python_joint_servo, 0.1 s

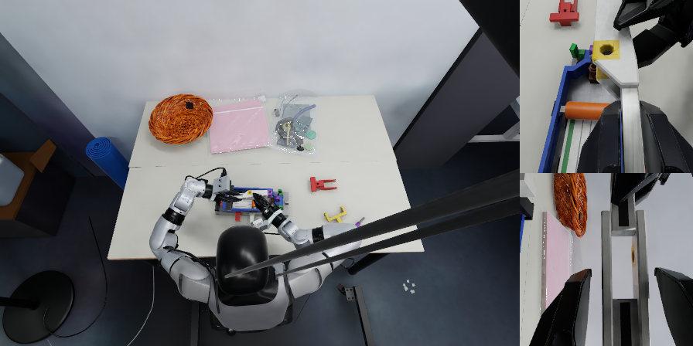R joints -62 -68 88 -47 -14 45 -24, 286 -23 176, 76 65 0, 0 0 100, 40. L joints -64 53 -30 0 -38 32 -65, 290 35 177, -3 -86 -50, -100 4 0, 10. Camera -104 -33 1046, 49 -1 -87, -5 -100 -2
right.servo_j([-1.090, -1.185, 1.528, -0.824, -0.248, 0.794, -0.413])
right.gripper.move(0.040)
left.servo_j([-1.110, 0.927, -0.526, -0.006, -0.672, 0.565, -1.142])
left.gripper.move(0.010)

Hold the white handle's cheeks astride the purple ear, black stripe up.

right.servo_j([-1.111, -1.148, 1.508, -0.784, -0.225, 0.796, -0.395])
left.gripper.move(0.000)
